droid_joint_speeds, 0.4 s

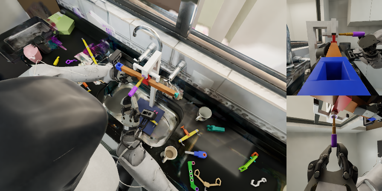R joints -47 -56 11 -126 59 -50 -21, 338 38 360, 64 45 63, -12 86 -50, 16. L joints 22 -43 -7 -77 43 -48 68, 453 105 316, 7 -82 56, -100 -9 0, 19. Camera 149 -174 931, 35 28 -89, 62 -78 0

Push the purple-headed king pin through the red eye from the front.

[-0.21, -0.05, 0.19, 0.01, -0.01, 0.14, 0.13, 1.00, -0.13, 0.04, 0.15, -0.05, -0.09, 0.03, 0.02, 0.94]
